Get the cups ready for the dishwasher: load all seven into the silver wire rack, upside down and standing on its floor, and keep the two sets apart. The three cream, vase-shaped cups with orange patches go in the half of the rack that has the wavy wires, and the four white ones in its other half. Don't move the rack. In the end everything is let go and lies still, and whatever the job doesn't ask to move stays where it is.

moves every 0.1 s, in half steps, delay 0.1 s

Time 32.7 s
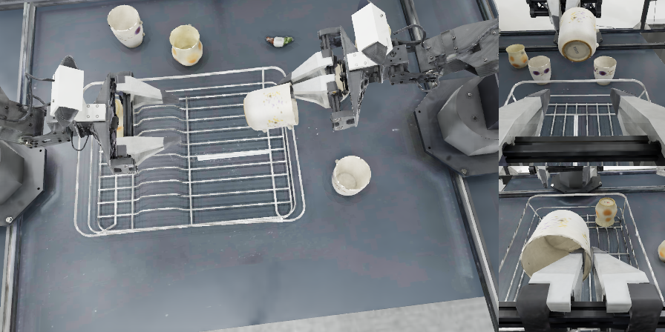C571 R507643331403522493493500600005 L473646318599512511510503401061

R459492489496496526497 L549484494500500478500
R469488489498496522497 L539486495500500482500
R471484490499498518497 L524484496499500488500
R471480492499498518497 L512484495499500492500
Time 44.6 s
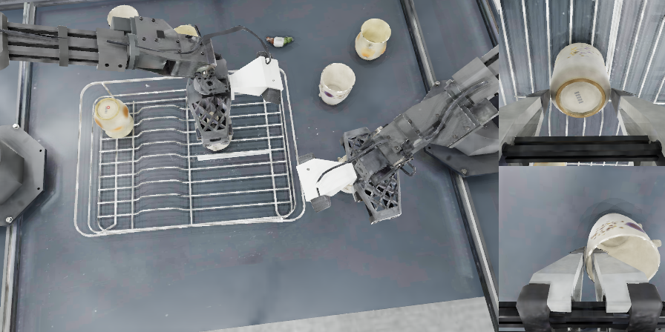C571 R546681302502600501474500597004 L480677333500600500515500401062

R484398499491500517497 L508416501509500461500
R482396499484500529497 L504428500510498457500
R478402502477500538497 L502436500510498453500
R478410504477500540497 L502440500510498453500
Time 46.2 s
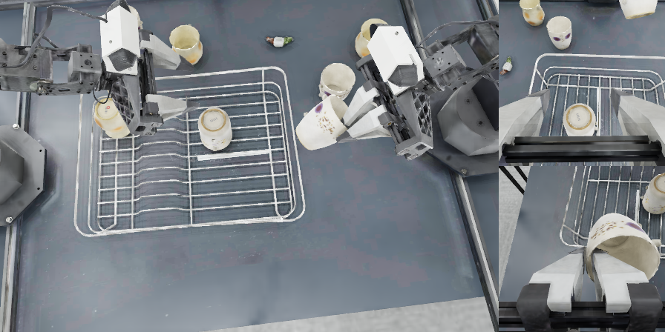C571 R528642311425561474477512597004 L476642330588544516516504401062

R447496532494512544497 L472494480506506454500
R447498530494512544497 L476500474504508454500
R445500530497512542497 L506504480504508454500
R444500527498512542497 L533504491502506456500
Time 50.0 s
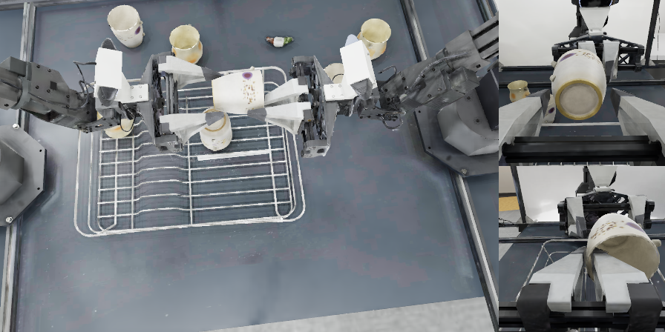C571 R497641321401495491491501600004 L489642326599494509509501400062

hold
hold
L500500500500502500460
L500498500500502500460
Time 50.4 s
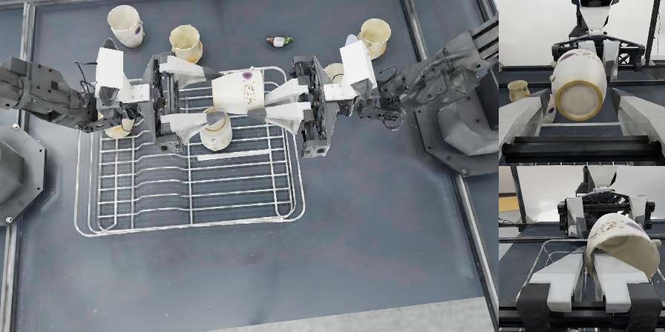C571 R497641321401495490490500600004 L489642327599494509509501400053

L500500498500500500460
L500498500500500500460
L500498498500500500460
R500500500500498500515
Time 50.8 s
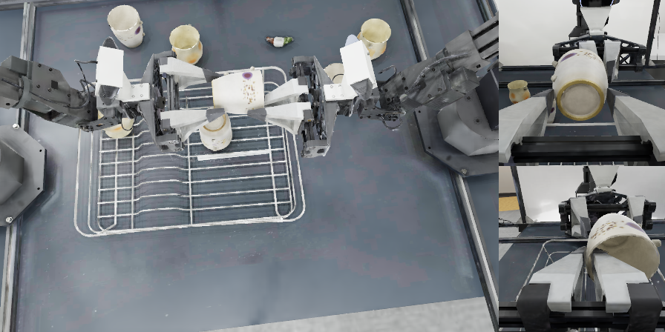C571 R497641321401495491491501600004 L489642327599494509509501400053

R500500500500498500515
R500500502500500500511
hold
L500496498
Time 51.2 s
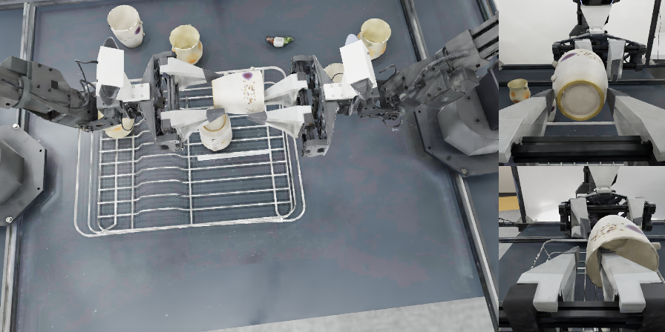C571 R497640321401495490490500600018 L489642327599495510510501400053

L500496498
L500496498
R520502502500500500509 L484496499
R540500507500500500509 L468496501500498504490
R565502515505500490505 L477498506501496514490
R578508525511502483500 L497500516500494524490
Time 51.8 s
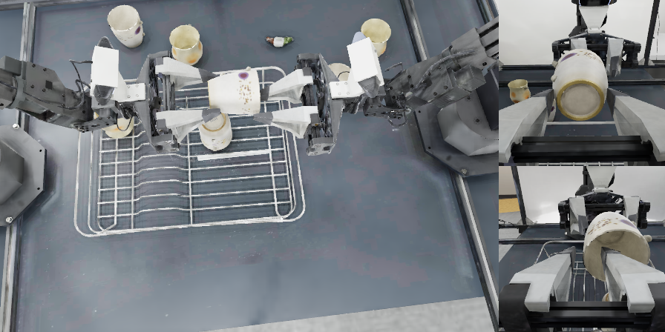C571 R502639322401495490490500600026 L486641326599497510510501400053

R562512521511502483500 L505504516500496522490
R560516529516504477500 L519496518500496522490
R567518536519504469500 L528494520498494528490
R559516535516504473500 L527492518498494526490
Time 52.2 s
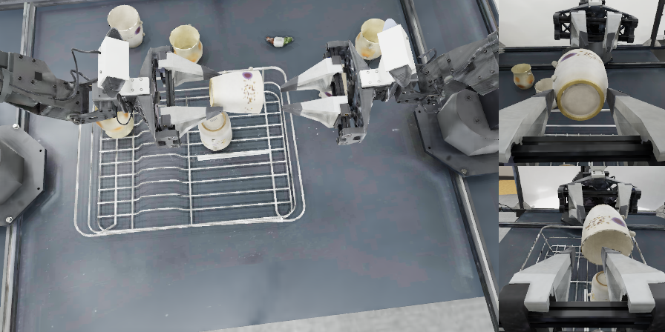C571 R513638326401506492491493599026 L489643328598513512512502401053

R561522539519506469500 L529496518498494530490
R564524546523506464500 L533498517497496536490
R547522534516504471500 L523498514498496526490
R543522538519506469500 L521506512498496528490
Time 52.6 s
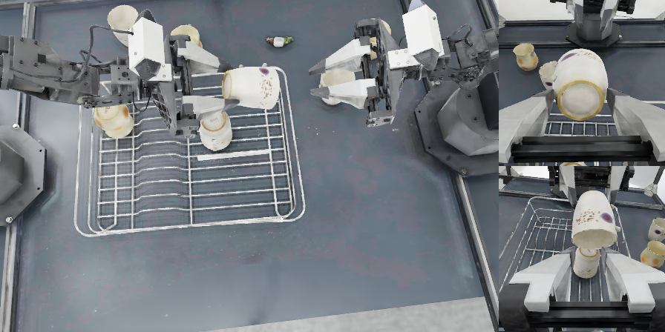C571 R523638333403522497493484598026 L494643331594531514514503401053

R547518542521508464500 L527516512497496534490
R552512552521510460500 L529526510495498542490
R551506556522510458500 L525532508492498544490
R549504556518510457500 L519534508492498544490
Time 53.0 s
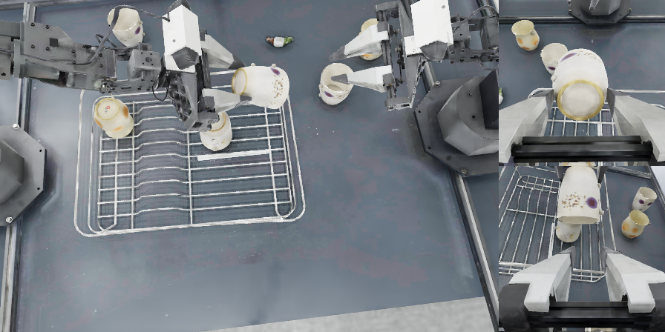C571 R532641341410543505492472596026 L498646333584552515515504401053

R548504554516510457500 L515536507492498544490
R545504556514510457500 L513536507492498544490
R544502556512510455500 L511538507492498544490
R545504558508512454500 L509538507492498544490
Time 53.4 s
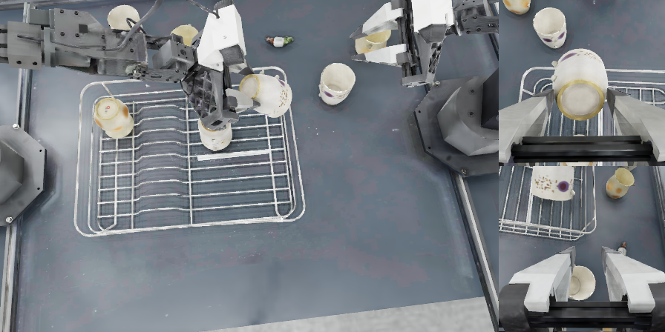C571 R540641350424563515490465593026 L500653334567573513514504401053

R543508558506510452500 L506538504492498544490
R545516560504510452500 L506538504492498544490
R545520560500510452500 L504538504492498544490
R545528558496510452500 L504540504492498544490
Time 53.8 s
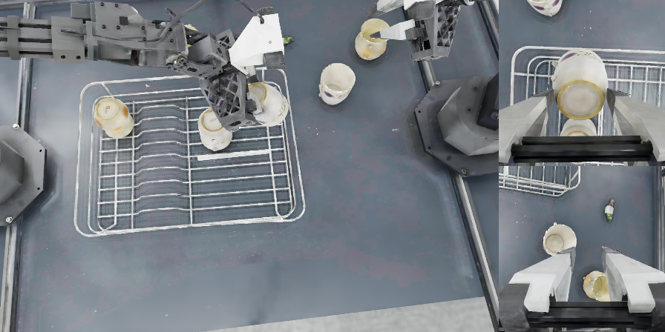C571 R549642360444580522487465593026 L501661334545589509514503401053

R545534558492510451500 L500540504490498543490
R544546556488508453500 L500542502491498541490
R544554554486506455500 L498542502491500539490
R529540535489504469500 L498526504496500526490
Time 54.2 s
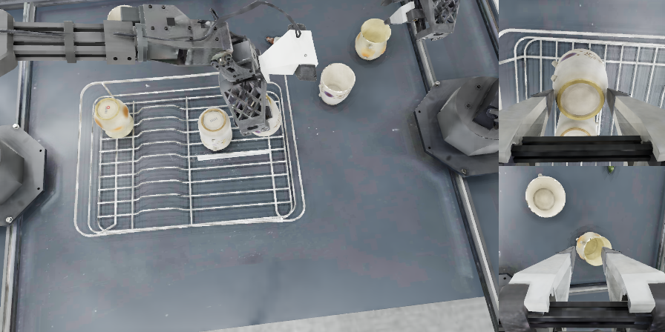C571 R557649370469593520483474595026 L502670334520598504514501401053

R524546528486500473500 L498530506497500518490
R522560526482494470500 L500538506497498514490
R520556524484496475500 L498534506497498512490
R517560517484496477500 L498516506499498508490
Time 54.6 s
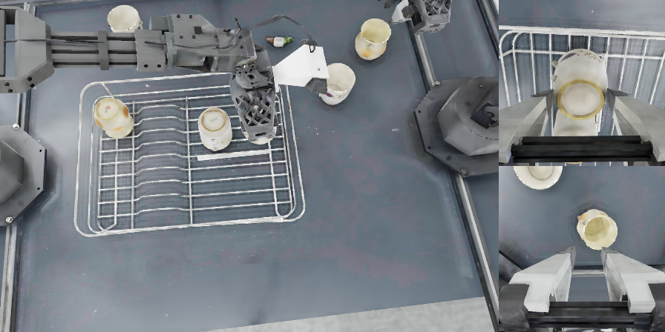C571 R561657375484598513479484596026 L501677334510599502513500401053

R513562511484492479500 L500498506
R513562509484490479500 L500492506
R511550507487494483500 L499490508
R510542503491496487500 L497492508
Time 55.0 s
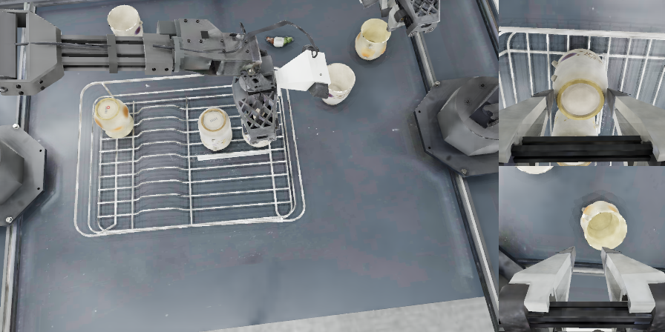C571 R562666377494600505474494596026 L501678334509600501514500401053

R508536499493496491500 L500492506
R508534497495496494500 L500492506
R511532493493496493500 L500494506
R511532491493496493500 L500494504
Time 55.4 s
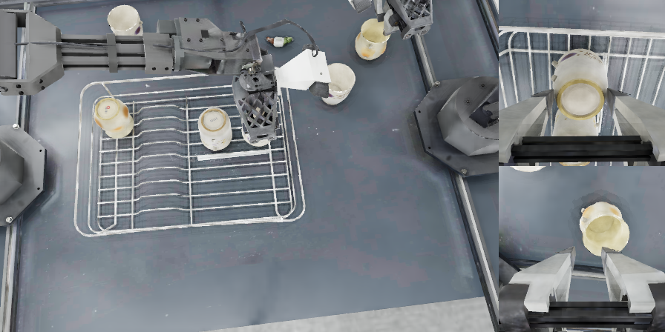C571 R562670378496600503472496596026 L501678334508600502514500401053

R513530491493498493500 L500494502
R511528491493498493500 L500494500
R513528491495498494500
R511524491495498494500
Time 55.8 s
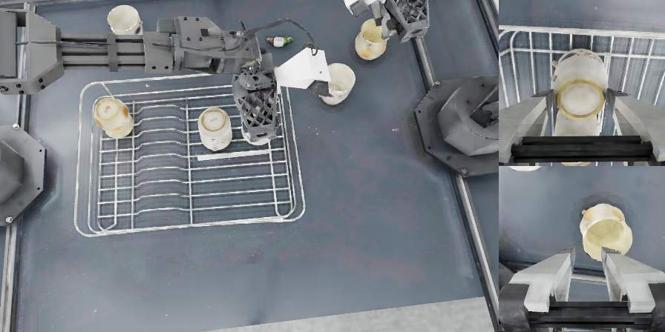C571 R562674379498600502471498596026 L501678335508600502514500401053

R511518491494498496500
R511514489494498496500
R511512489494498496500
R511510491494500496500
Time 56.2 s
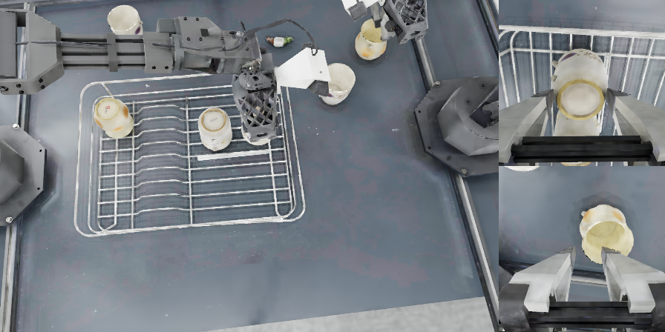C571 R562674379498600502470498595026 L501678335508600502514500401053

R511510491494500496500
R509508493
R504504494
R502502496
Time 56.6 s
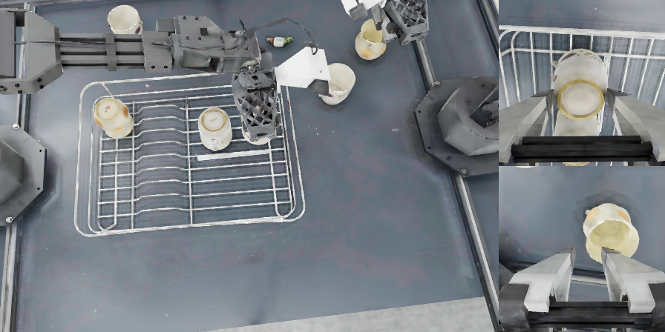C571 R563676378499600500471500596026 L501677335509600502514500401053

hold
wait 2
R502518502 L498510498
R502534504 L496516498500502498490
R501542506 L496520498
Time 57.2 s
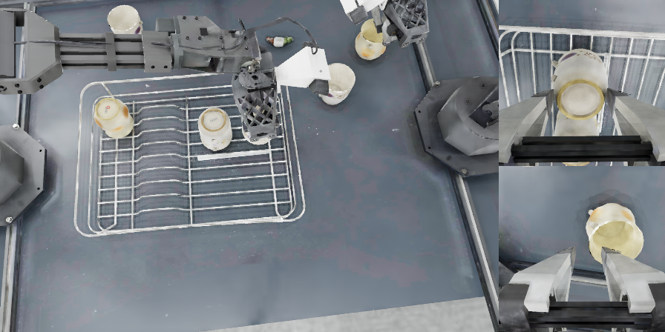C571 R563678378500600499470501595026 L501678335510600502514501401053

R501544506 L496520500
R500538504 L496516500
R500532504 L496514500
R500524502 L496510500
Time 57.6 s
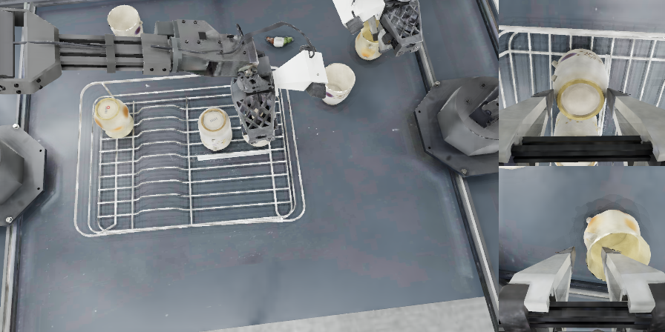C571 R563685378500600499471501596026 L501680334510599502514501401053

R500516502 L496508500
R502508502 L496508500
R502504502 L496508500
L498506500
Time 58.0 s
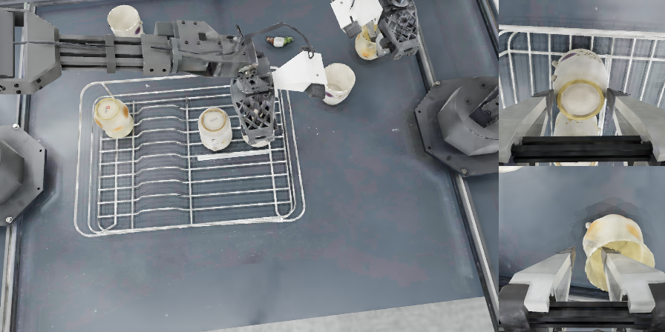C571 R563687378500600499471501596026 L501680334510599502514501401053

L498506500
L498504500
L498504500
R500500502502500500474 L498504500502500500514
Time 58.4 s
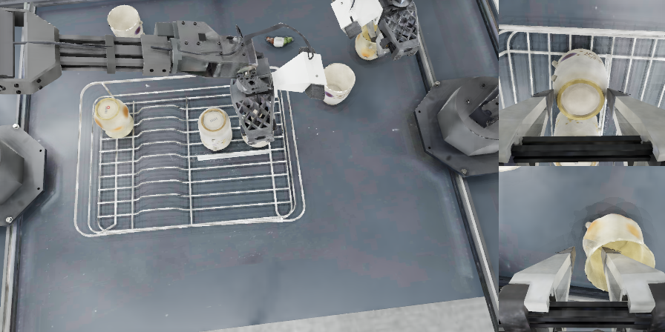C571 R564687378500600499471501596026 L501680334510599502514501401053

R500500500502500500474 L498504500502500500510
R498500498500500500487 L500502500500500500508
R498498500
hold
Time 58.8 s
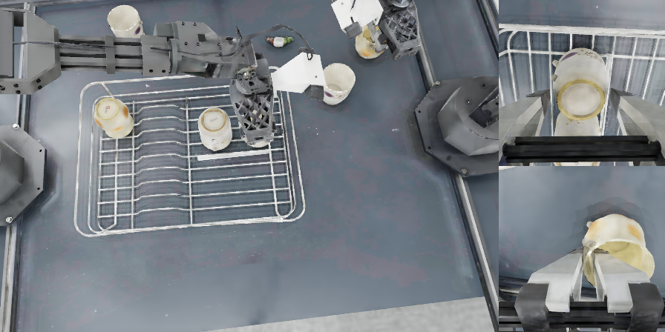C571 R564688378500600499470501596006 L500681335510599502514501401061

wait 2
R498476500 L500478498
R498456500 L500458498
R492424501502498502496 L502432498503500488500
R486404501 L504414500506498474500
R479386492511500513496 L500412500507498462500
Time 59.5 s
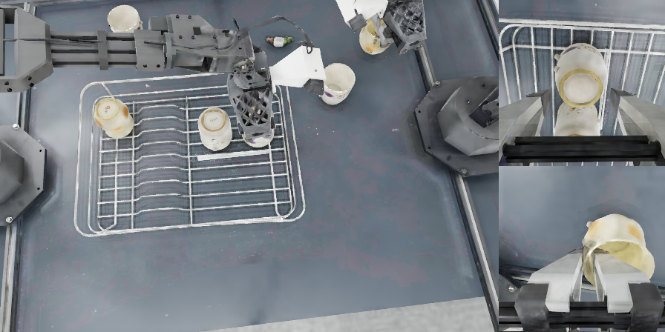C571 R564678378501600499470502595006 L500672335515599503514501401061

R471374484518502522496 L496424500507498458500
R460376475523504532496 L494434496510500457500
R455384466523504538496 L492438495510500455500
R447402459521500542496 L487444493508500454500
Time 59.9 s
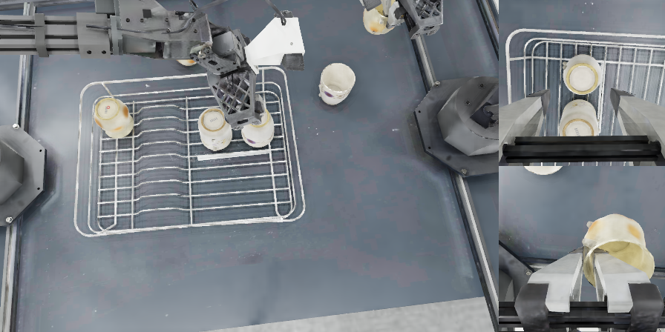C571 R560658373486598510474486596006 L499659335540591509515503401061

R442414453518498544496 L485450491508500456500
R438430449514494545496 L481456490508502456500
R436444445510490547496 L479460488508502456500
R459470462505494531496 L487478491504502472500
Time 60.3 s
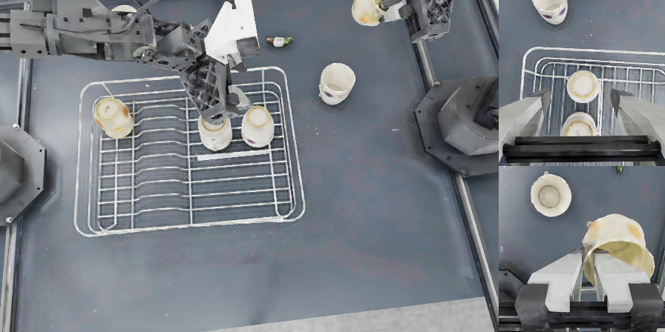C571 R550645365460590519478470593006 L496648334564576513516504401061

R457482460501494530495 L483484489504502470500
R452484454499494536496 L473488486505502466500
R441488441497490542496 L465486483505502458500
R439490437494490544496 L459490481506504456500
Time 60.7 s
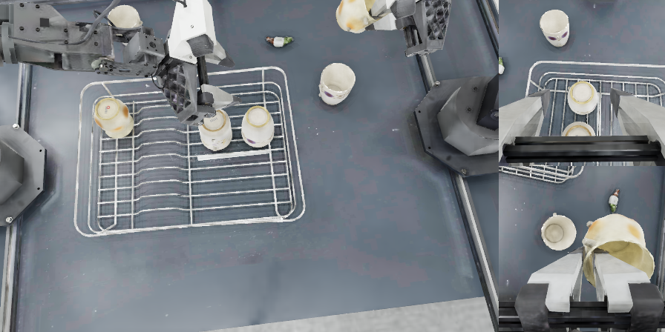C571 R543642357442579518482466592006 L491643332579560515516504401061

R441494439490490545496 L455500480506504456500
R441498441488490545496 L453510480506504456500
R441498441484492545495 L452514480504504456500
R441500441482494543496 L450520478505506458500
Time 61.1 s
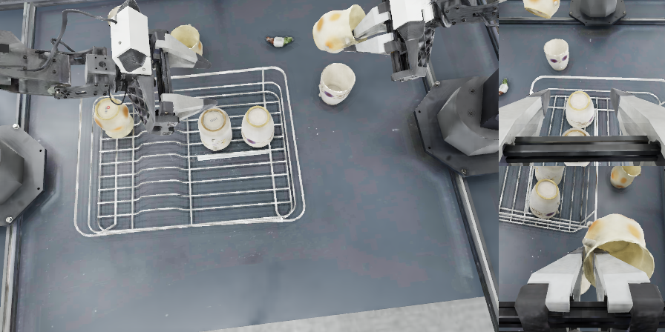C571 R533642347422562510487468594006 L482641329593534515515503401061

R439500439481492541496 L458526478503506460500
R439502439481492539496 L468528477503506460500
R437502441477492538495 L503526484501506466500
R435502440477492540495 L537526491500506472500
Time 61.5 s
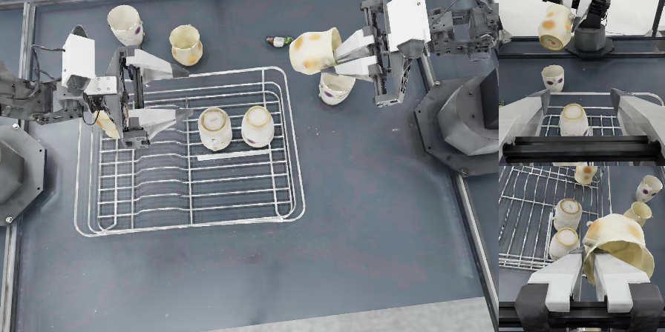C571 R523642337409542501490477597006 L477641326599507513513502401061

R433500442477492538496 L535528495499504486500
R431498442477492536495 L520522496
R453498460484494525496 L512520497
R453496464486496523496 L510518497
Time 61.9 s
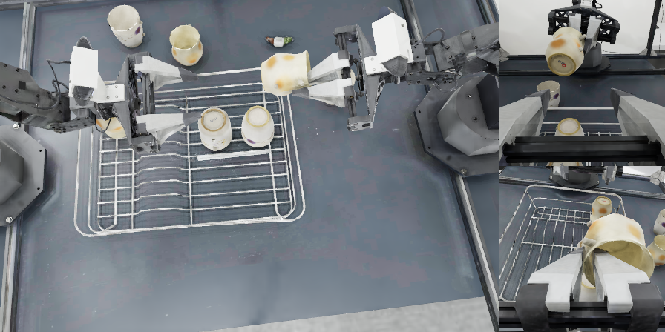C571 R513643329403522493490488599006 L480642326599500512512501401061

R449496468486496523496 L508518497
R447492465484496523496 L508518497
R458484472488496521495 L506512499
R462482479491498517495 L504508496
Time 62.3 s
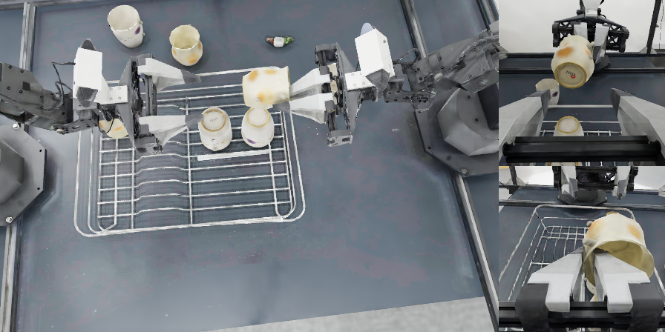C571 R506645325401512491490495599006 L481644326599501511511501401061

R463482483493498515496 L502504498
R467482485493498513495
R471482486495498512495
R475482486495498512495
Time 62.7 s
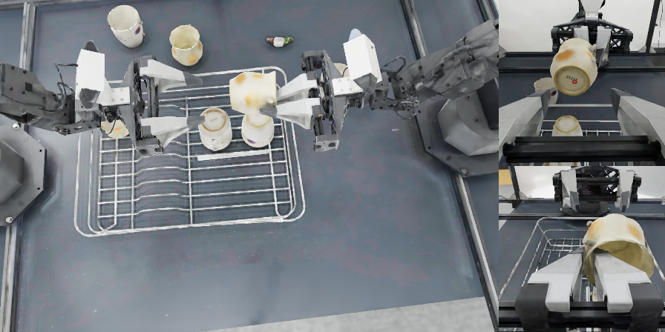C571 R501644324401507491491498600006 L481644326599501511511501401061

R477482486495498512495
R477482486495498512496
R477482486495498510496
R481482486495498510496
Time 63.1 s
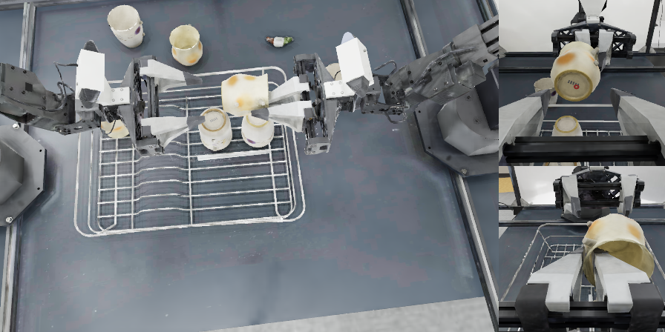C571 R498644323400504491491499600006 L481644326599501511511501401061

R487482491497498508495
R493484491498498506495
R495482492498498506495
R495482492500498506495
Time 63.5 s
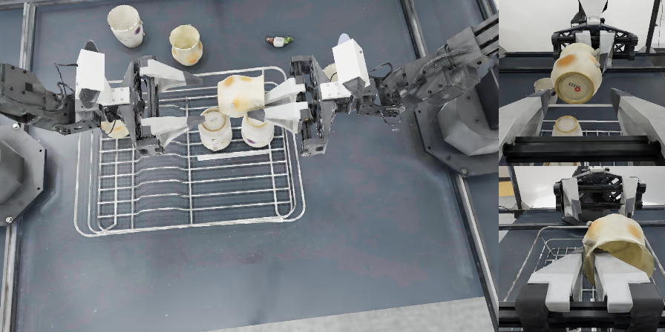C571 R497644323400503491491500600006 L481644326599501511511501401061

R495482492500498506495
R495486494
R496490496
R498494498
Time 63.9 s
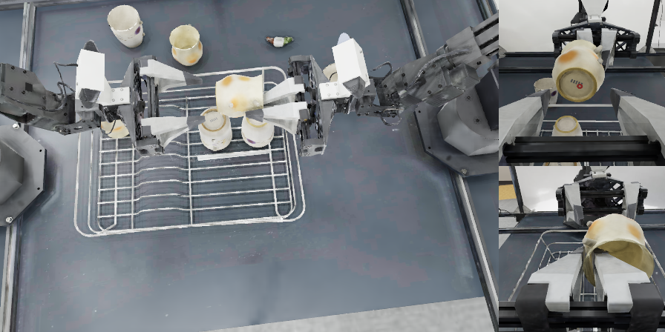C571 R496642322400501490490500600006 L481644326599501511511501401061

hold
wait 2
L508500503500504498500
L513502507500508498500
L519500510502510496500
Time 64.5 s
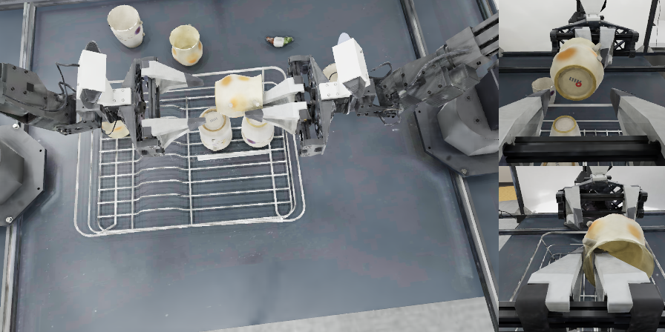C571 R496642322400501490490500600006 L482645325600501508508500400061

L519498512502508496500
L517498507502506496500
L516496505
L516496503500502498500
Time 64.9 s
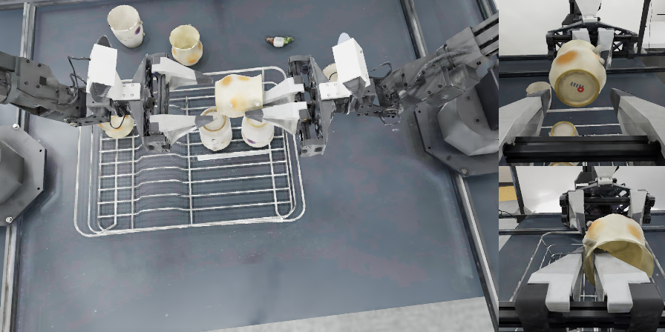C571 R496642322400501490490500600006 L485645326600500504504501400061

L516496503500502498500
L510498505
L506498504
L501498506
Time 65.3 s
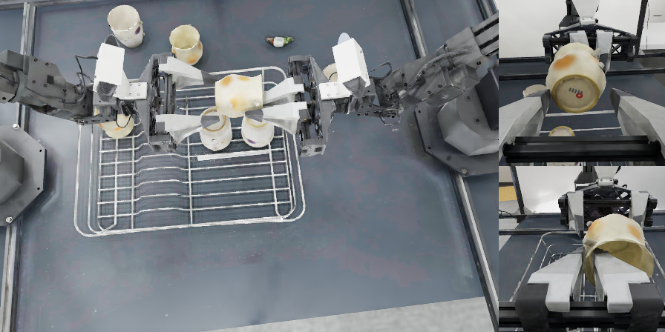C571 R496642322400501490490500600006 L487645326600499502502501400061

L500496506
L500496506
L500498504
L500498504
L500498504
hold
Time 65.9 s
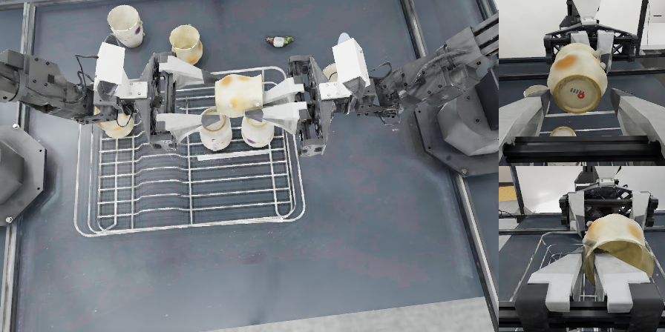C571 R496642322400501490490500600006 L487645327600499503503501400061

hold
hold
L500498500500500500460
L500500500500500500460
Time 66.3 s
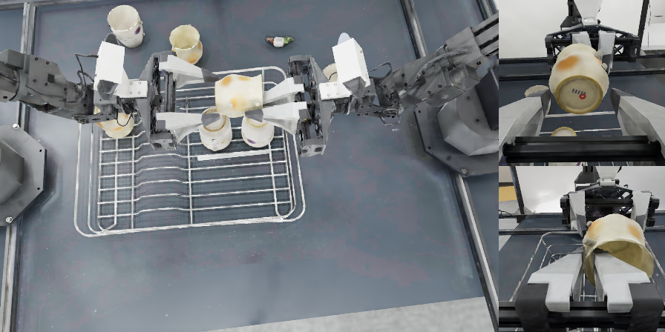C571 R496642321400501490490500600006 L487645327600499503503501400050

L500500498500502500460
L500500498500502500460
L500498498500500500460
hold
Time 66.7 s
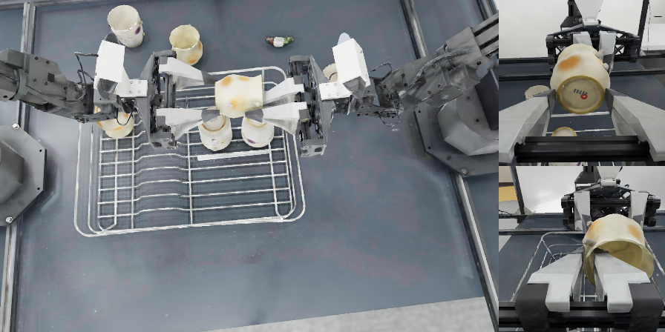C571 R496642321400501490490500600006 L487645327600499503503500400050

hold
R500500500500500500514
R500500500500500500513
R500500500500500500509
hold
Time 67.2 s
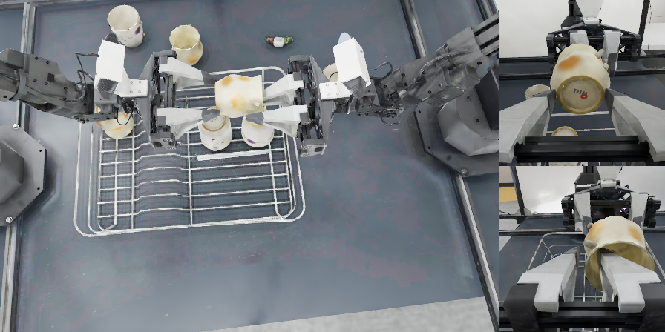C571 R496642321400500490490500600017 L487645327600499503503500400050

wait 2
R518502503500500500509 L482498499
R538502505500500500509 L466498497502498504490
R561506511501500490505 L446502497503494514490
R573512516502500478500 L438506497502492524490
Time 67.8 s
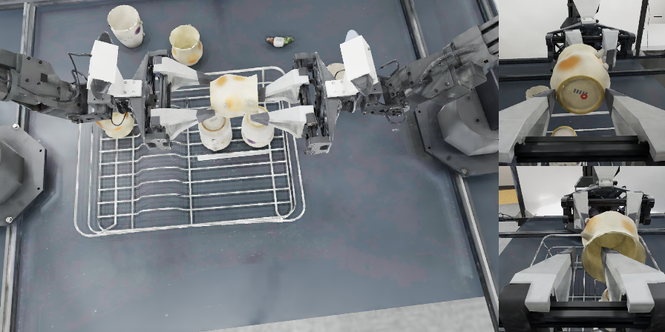C571 R501640322400500490490501600026 L483643326600501504504502400050

R577516520503500466500 L430508494503492534490
R576520528502502458500 L428512492503492540490
R571522536502504452500 L428514492502492544490
R567524540504506450500 L431516490500492546490
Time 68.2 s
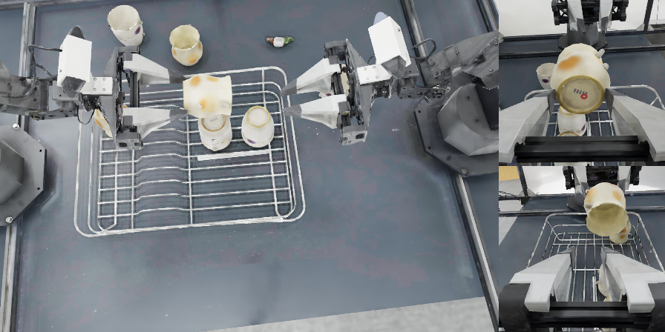C571 R513639325402519489490502599026 L472642325597521509508506401050

R559524541502508450500 L433516490500492548490
R551514540502510452500 L437516491498492548490
R543508542502512454500 L443508491496494546490
R538504545502512454500 L447502492496494544490
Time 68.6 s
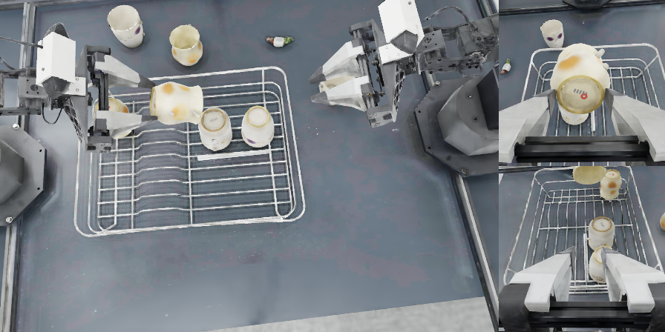C571 R523641331411546494495503600026 L460643324587547514511509401050

R534504545502514454500 L447502492494496544490
R532504547500516456500 L447504492494496544490
R528508545500516456500 L449510492494496546490
R528514547498516456500 L451514492494496546490
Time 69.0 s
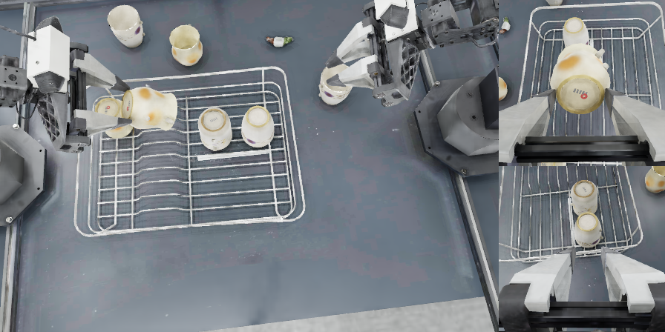C571 R529641338426567501503502600026 L450643322572568514511509401050

R527528542496516455500 L452522492494498546490
R525536540496516455500 L454526492492498544490
R521544534496512455500 L458536495492498546490
R520550530496512453500 L462544495492498546490
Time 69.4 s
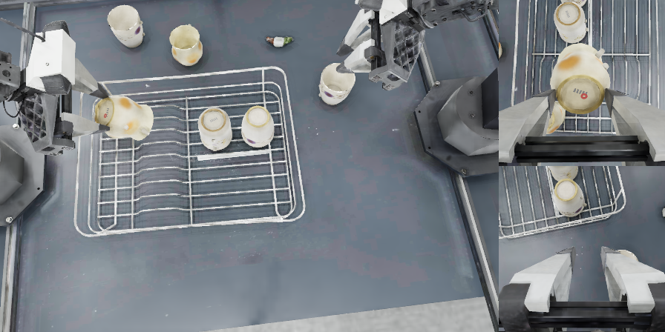C571 R534646345445583504512503599026 L441646320553584511510507401050

R516558525494510453500 L468552497492496546490
R514560521494510453500 L472556498492496546490
R512564519494508453500 L476564500492496548490
R513568517494506453500 L478568500490496547490
